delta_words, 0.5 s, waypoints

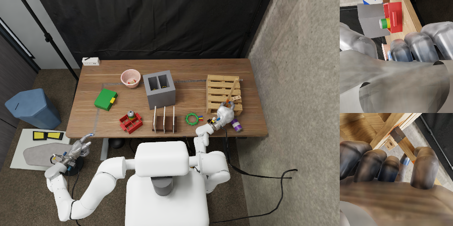R 380 1205 713, 8 15 99, -99 -4 9, 11, tips -44 -159 215, -46 -192 218, -19 -163 137, 2 -167 131, 22 -172 125. L -511 1220 439, 96 -7 27, -17 65 74, 91, tips -54 115 214, -58 225 215, -11 152 136, 10 155 132, 31 158 127. Camera 1350, -1 89 46, 100 1 0

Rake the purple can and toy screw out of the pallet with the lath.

R down 14 tipaway 0 close 11t500500500i500500500r500500500 L right 0 open 1t500500500i500499500
